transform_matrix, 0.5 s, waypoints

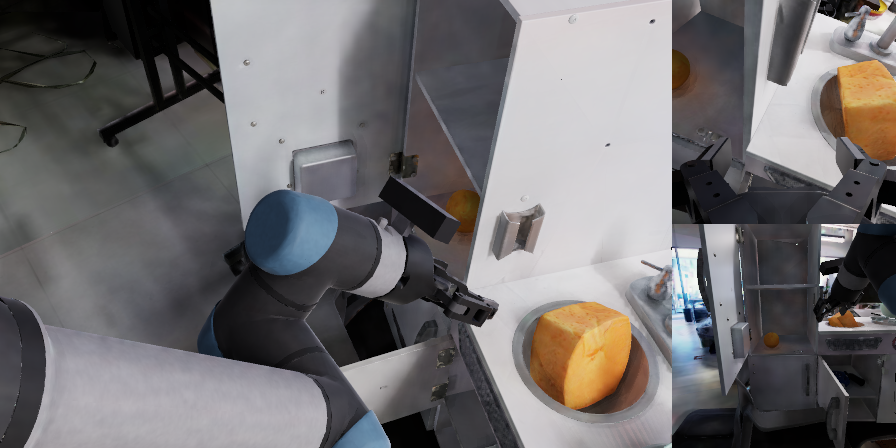R 700 103 139, 73 -12 -68, 2 -98 19, 80. Camera 303 -251 807, 36 57 -74, 85 -53 0
matrix: 0.685 0.022 0.728 0.700 0.154 -0.981 -0.115 0.103 0.712 0.191 -0.675 0.139; gripper: 0.080

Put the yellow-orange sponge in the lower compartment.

matrix: 0.696 -0.002 0.718 0.694 0.223 -0.950 -0.219 0.027 0.682 0.313 -0.661 0.134
